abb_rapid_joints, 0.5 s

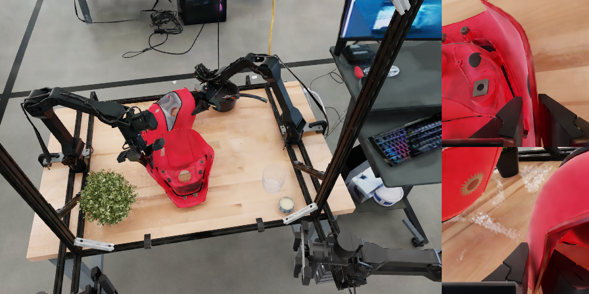R joints -40 122 74 -15 -76 -48, 140 -36 113, -68 69 -22, 73 64 -25, 5. L joints -12 83 59 -40 21 82, -136 149 141, -45 -31 -84, 6 93 -37, 7. Camera -888 5 1172, 61 -10 -79, -16 -99 0
T_ROB_R: MoveAbsJ [-39.7,122.0,73.7,-14.6,-76.5,-48.0], vmax, fine, tool0;
T_ROB_R: g_MoveTo 4.9;
T_ROB_L: MoveAbsJ [-11.8,82.8,58.6,-40.4,21.3,81.6], vmax, fine, tool0;
T_ROB_L: g_MoveTo 7.1;

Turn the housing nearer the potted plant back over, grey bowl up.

T_ROB_R: g_MoveTo 0.0;
T_ROB_L: MoveAbsJ [-20.1,92.5,81.4,-55.3,3.9,86.8], vmax, fine, tool0;
T_ROB_L: g_MoveTo 0.0;
